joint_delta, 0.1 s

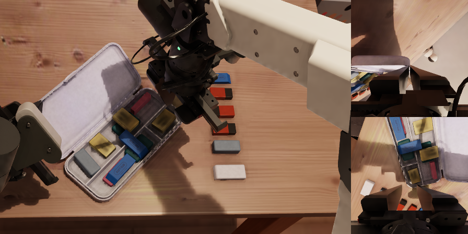R joints 31 113 84 -60 1 89, 315 -110 67, 0 -1 -100, 85 53 -1, 30. L joints -44 92 21 43 -22 34, 311 98 74, 84 -28 -46, 53 57 63, 2. Camera -22 4 696, 45 -16 -88, -6 -99 15

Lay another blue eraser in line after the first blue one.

R537492485508501499501 L500500500500500500498
